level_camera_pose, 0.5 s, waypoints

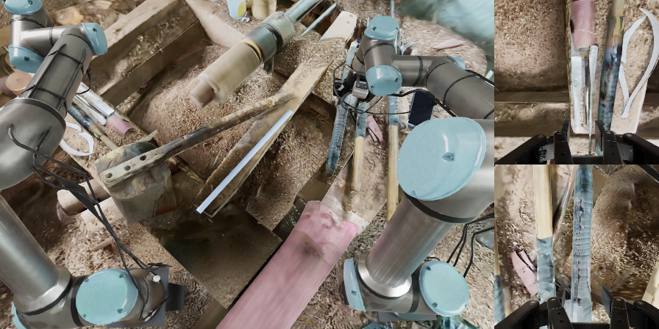R 333 849 621, 0 100 0, -96 0 27, 54. L -621 769 716, -22 96 19, -64 1 -77, 39. Camera 968, -2 91 42, 100 2 0
R583712405500600500404500527054 L345692429478596519436501423039

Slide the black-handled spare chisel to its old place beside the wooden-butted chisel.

R583702405500600500404500527054
